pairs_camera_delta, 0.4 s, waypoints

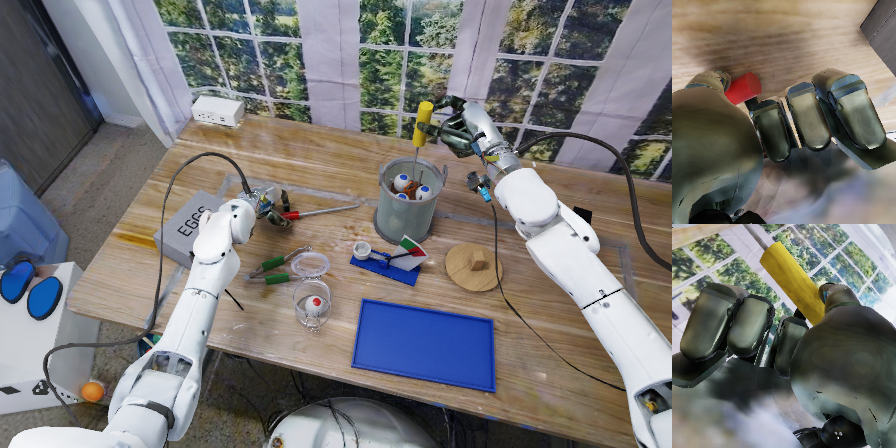R 171 -204 850, -85 -16 51, -46 70 -55, 21, tips -30 -150 239, -31 -186 242, -13 -141 144, 13 -141 142, 25 -150 134. L -123 -17 1117, 30 51 80, -26 -77 59, 19, tips -34 152 235, -35 184 235, -10 148 141, 10 148 135, 28 157 124. Camera 895, 0 -60 -80

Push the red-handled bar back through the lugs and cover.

R: position x=+3 y=+19 z=-5 rotation rx=-0.7 ry=+0.2 rz=-0.1 grip=-21 thumb thumb_x=+0 thumb_y=+1 thumb_z=+0 index index_x=+0 index_y=+0 index_z=+0 ring ring_x=+0 ring_y=+0 ring_z=+0 little little_x=+0 little_y=+0 little_z=+0 | L: grip=-19 thumb thumb_x=+0 thumb_y=+0 thumb_z=+0
